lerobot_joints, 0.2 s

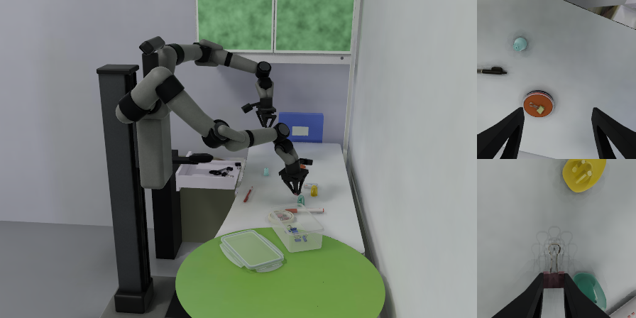R joints -39 -7 -45 -62 -9 73 -36, 533 31 32, 17 9 -98, 81 -59 9, 18. L joints -74 67 -72 -77 -38 -65 -46, 395 370 196, 1 0 -100, -33 94 0, 60. Camera 472 -1758 815, -9 94 -34, 100 9 0
{"right_j1.pos": -39.1, "right_j2.pos": -7.3, "right_j3.pos": -44.9, "right_j4.pos": -62.1, "right_j5.pos": -8.9, "right_j6.pos": 73.2, "right_j7.pos": -35.7, "right_grip.pos": 20, "left_j1.pos": -74.0, "left_j2.pos": 67.0, "left_j3.pos": -72.4, "left_j4.pos": -76.5, "left_j5.pos": -38.3, "left_j6.pos": -64.6, "left_j7.pos": -46.2, "left_grip.pos": 66}

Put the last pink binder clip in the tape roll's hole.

{"right_j1.pos": -47.4, "right_j2.pos": 5.6, "right_j3.pos": -53.8, "right_j4.pos": -75.4, "right_j5.pos": -3.5, "right_j6.pos": 74.5, "right_j7.pos": -45.6, "right_grip.pos": 0, "left_j1.pos": -74.0, "left_j2.pos": 67.0, "left_j3.pos": -72.4, "left_j4.pos": -76.5, "left_j5.pos": -38.3, "left_j6.pos": -64.6, "left_j7.pos": -46.2, "left_grip.pos": 67}
